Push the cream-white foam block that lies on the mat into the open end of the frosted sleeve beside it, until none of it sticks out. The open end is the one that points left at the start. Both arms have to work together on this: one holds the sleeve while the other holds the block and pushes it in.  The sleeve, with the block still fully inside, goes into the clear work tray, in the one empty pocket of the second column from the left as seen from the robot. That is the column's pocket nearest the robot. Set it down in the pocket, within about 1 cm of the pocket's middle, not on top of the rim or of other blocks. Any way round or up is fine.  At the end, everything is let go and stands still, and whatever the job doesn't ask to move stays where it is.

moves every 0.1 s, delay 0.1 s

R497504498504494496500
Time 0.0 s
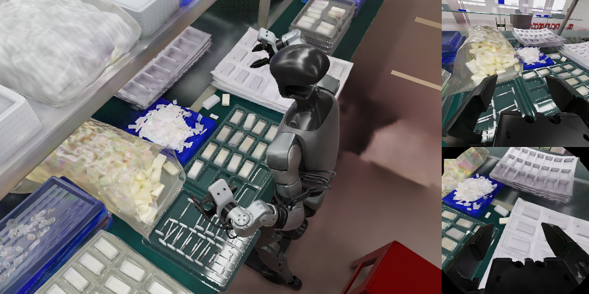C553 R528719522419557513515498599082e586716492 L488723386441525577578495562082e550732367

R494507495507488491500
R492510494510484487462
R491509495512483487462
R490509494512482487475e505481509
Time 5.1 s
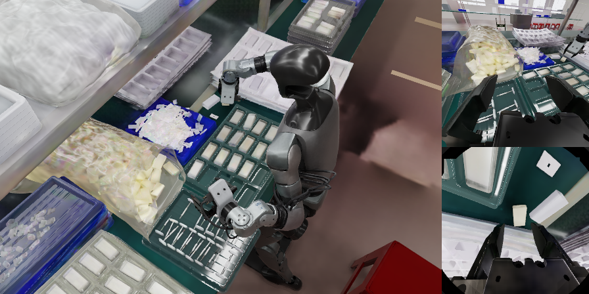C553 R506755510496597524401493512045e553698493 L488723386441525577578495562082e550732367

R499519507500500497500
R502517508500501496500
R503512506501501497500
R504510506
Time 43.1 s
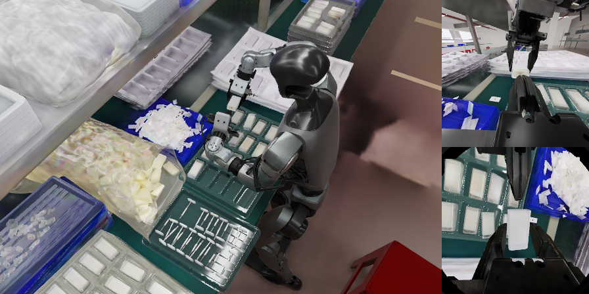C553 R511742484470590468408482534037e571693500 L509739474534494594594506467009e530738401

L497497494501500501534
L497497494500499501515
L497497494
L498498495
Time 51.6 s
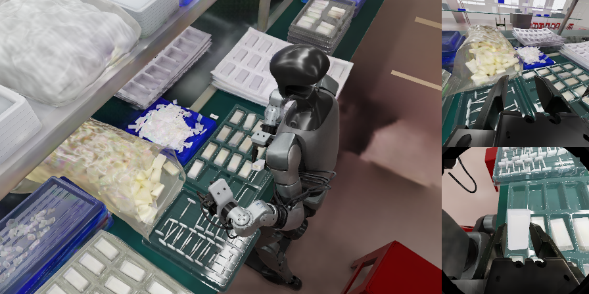C553 R531748420474567431414516548036e565721485 L488723386441526577578495562043e550732367

hold
hold
hold
R501508500503501503506
R501515500505502505500
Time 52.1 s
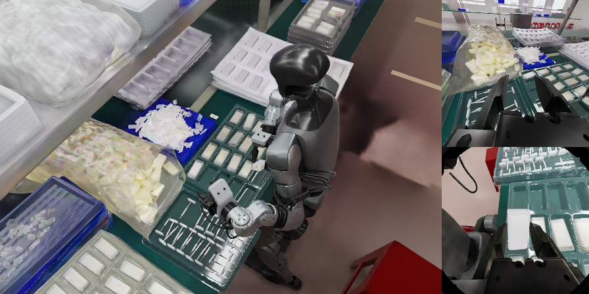C553 R532749419474568431414516548036e565721485 L488723386441526577578495562043e550732367

R500513500504502505500
R498511500504502506500
R499511501504502506500
R499513501505503506500
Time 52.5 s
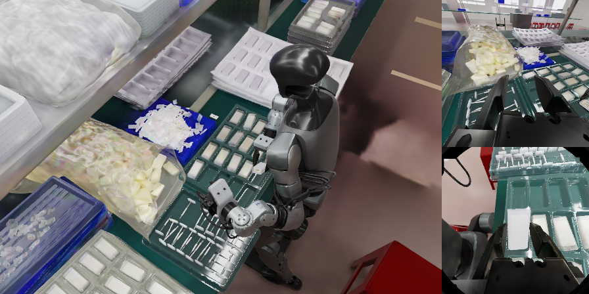C553 R532754419469569435414509551036e567723484 L488723386441526577578495562043e550732367

R499512501505502506500
R499511502505502505500
R498509501503502505500
R499510501503502504500
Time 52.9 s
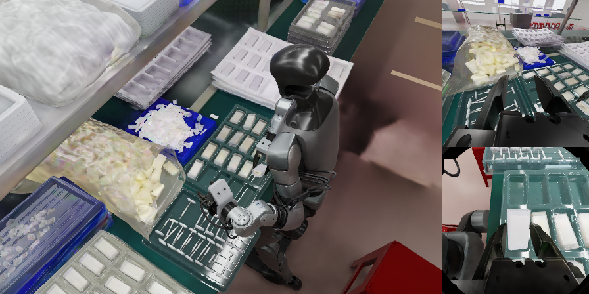C553 R532757419463570439415501553036e568724484 L488723386441526577578495562043e550732367

R498510501503502504500
R499509502504502503500
R499505501502501502500
R500504502e497498502
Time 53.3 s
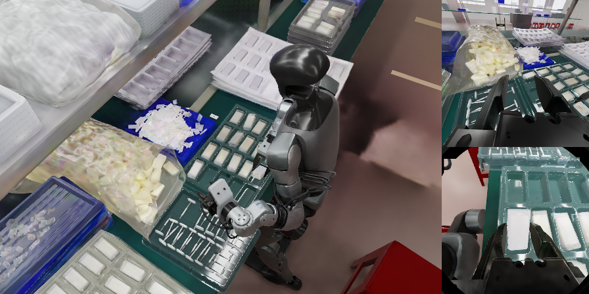C553 R532759419460570441416497554036e569724483 L488723386441526577578495562043e550732367

R500503502
R500502502
R501502502
R501502502
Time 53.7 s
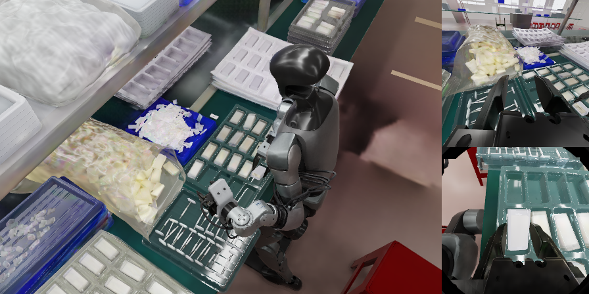C553 R531759419459570442416496554036e568724483 L488723386441526577578495562043e550732367

R501502502
R501502502
R501502501
R501502501
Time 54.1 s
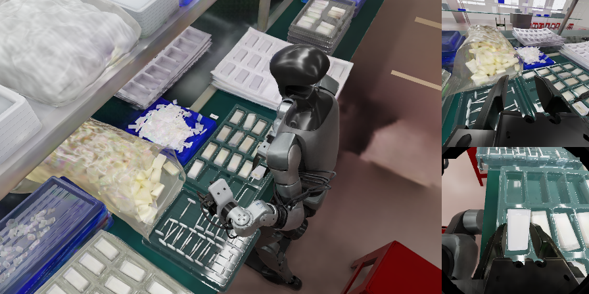C553 R531759419459570441416496554036e569724483 L488723386441526577578495562043e550732367

R501502501
R501502501
R501501501
R503501503
R505501504
R505500504499500500500
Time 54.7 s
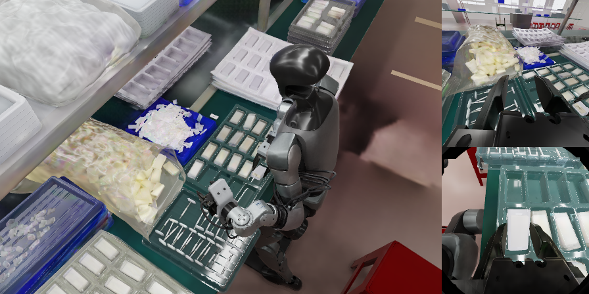C553 R532760420459571442416496555036e569724484 L488723386441526577578495562043e550732367

R503499501
R502499500
hold
hold
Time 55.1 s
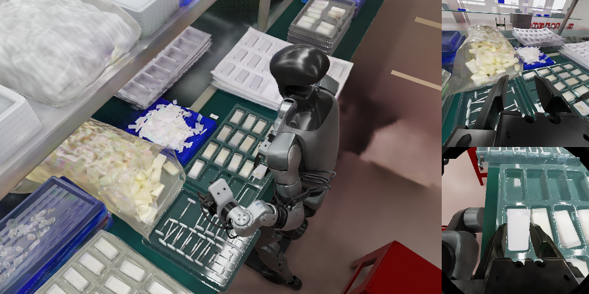C553 R533760420459570442416497555035e570723485 L488723386441526577578495562043e550732367

hold
hold
hold
hold
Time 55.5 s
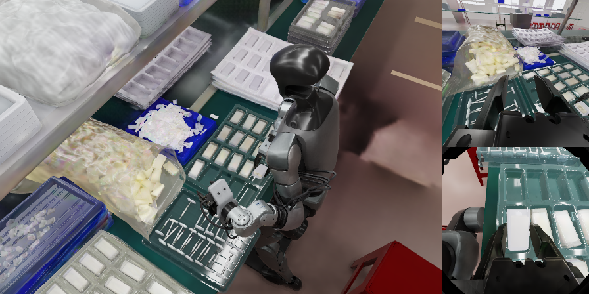C553 R533760420459570441416497555035e570723485 L488723386441526577578495562043e550732367

R502499499
R502500499
hold
hold
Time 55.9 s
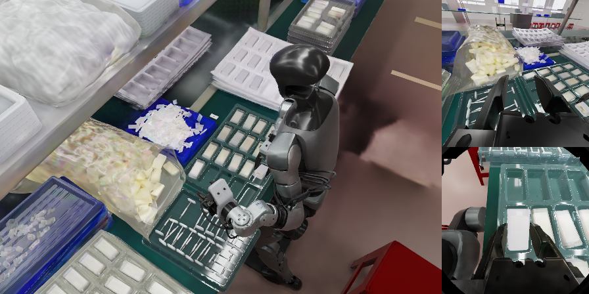C553 R534760420460570441416497554035e570723485 L488723386441526577578495562043e550732367

hold
hold
R499499499500501500514
R500500499500501500511
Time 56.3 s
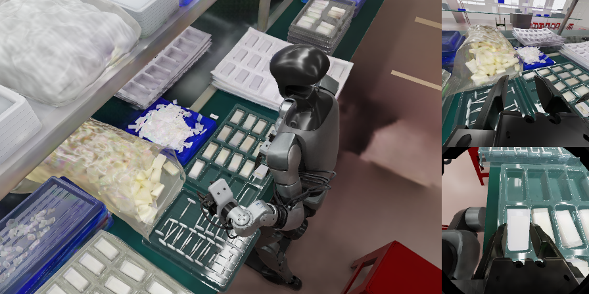C553 R534760420460571442416497555039e570723485 L488723386441526577578495562043e550732367

R499498499499500500506
R501498497
R501498497
R499499498
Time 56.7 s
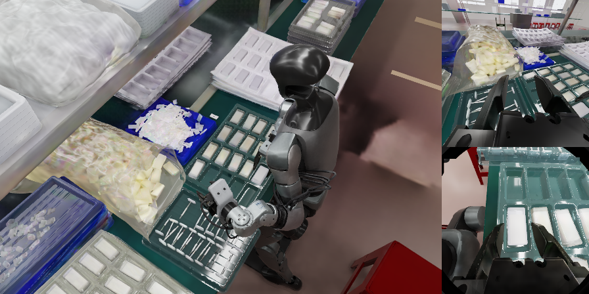C553 R534760420460571442416497554046e571723485 L488723386441526577578495562043e550732367

R498499499
R498499500
R496488505
R495477511
R491467520
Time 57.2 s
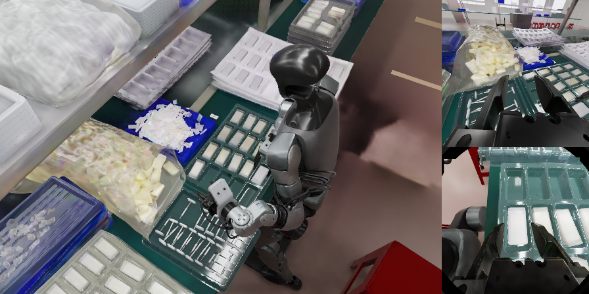C553 R533757421460570441416498554046e570721487 L488723386441526577578495562043e550732367

R489466529
R486464535
R484462536
R488473523
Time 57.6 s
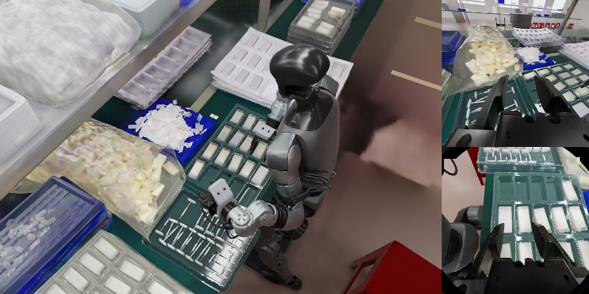C553 R530746433461572442416498554046e570714492 L488723386441526577578495562043e550732367

R492485509
R496494501
R496497503
R496498503
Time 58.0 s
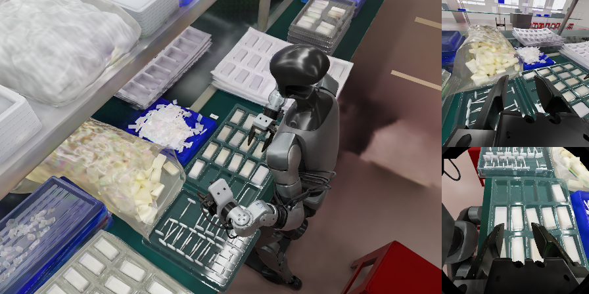C553 R529743434461570441416499554046e571710495 L488723386441526577578495562043e550732367

R496498503
R497499503
R497499502
R498500501
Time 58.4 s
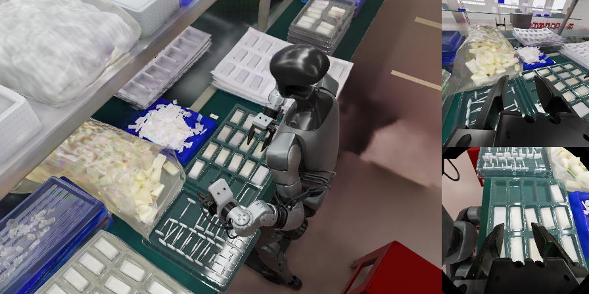C553 R528742435460570441416498554046e571710495 L488723386441526577578495562043e550732367

hold
hold
hold
hold
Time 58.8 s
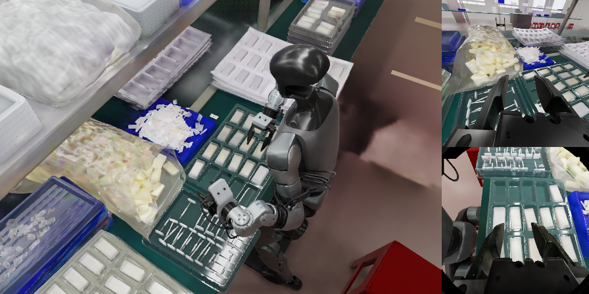C553 R528742435460570441416498554046e571710495 L488723386441526577578495562043e550732367

hold
hold
hold
hold
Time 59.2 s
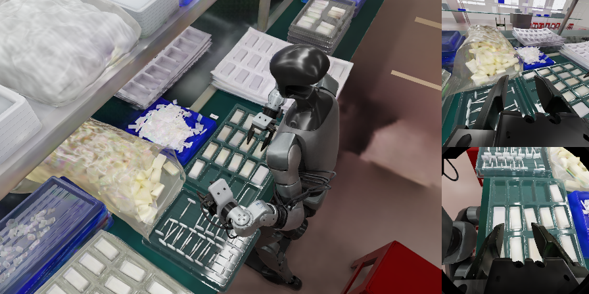C553 R528742435460570441416498554046e571710495 L488723386441526577578495562043e550732367

hold
hold
hold
hold
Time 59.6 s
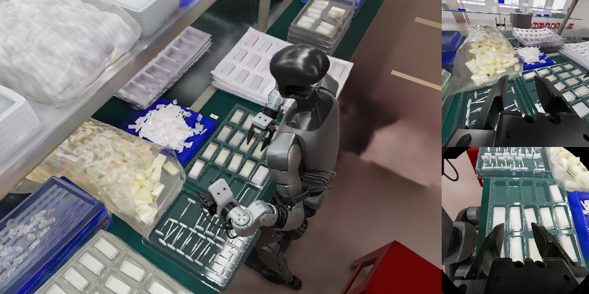C553 R528742435460570441416498554046e571710495 L488723386441526577578495562043e550732367

hold
hold
hold
hold
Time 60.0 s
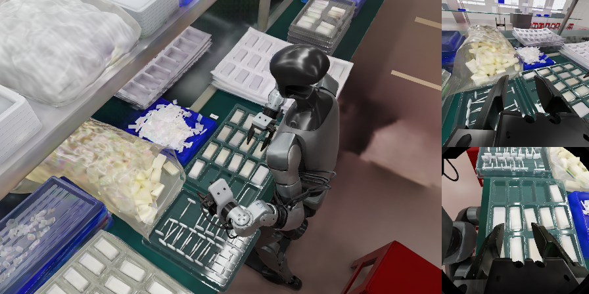C553 R528742435460570441416498554046e571710495 L488723386441526577578495562043e550732367

done
